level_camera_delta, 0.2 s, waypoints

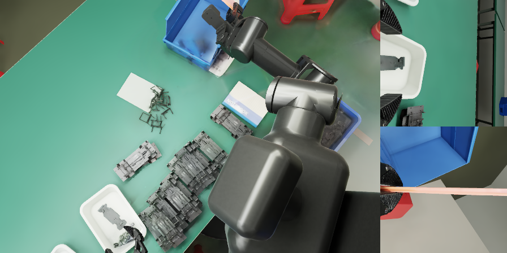R 176 930 680, 17 41 90, 64 -74 22, 7. L -269 1036 -195, -69 47 55, 62 0 79, 90. Camera 1224, 0 98 21, 100 0 0

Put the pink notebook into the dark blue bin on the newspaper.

R500502499499500500493 L500500500500500500501
